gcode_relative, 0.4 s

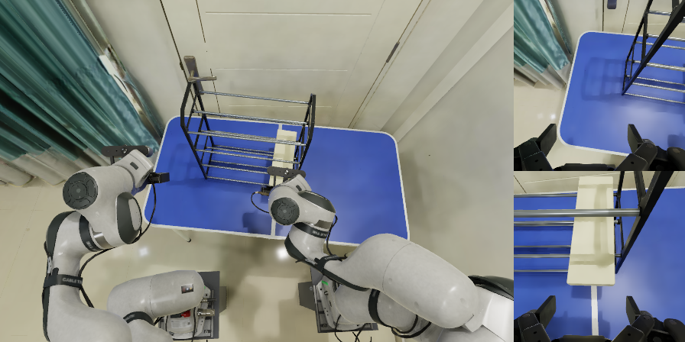R 340 -79 232, 48 -9 -87, -20 -98 0, 89. L 351 356 380, 47 -1 -88, -2 -100 -1, 89. Camera 8 33 1164, 40 -2 -91, -5 -100 1

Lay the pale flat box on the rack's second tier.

T1 G91 G1 X-0.3 Y0.3 Z-0.2 A0.0 B0.2 C0.1 S89.2
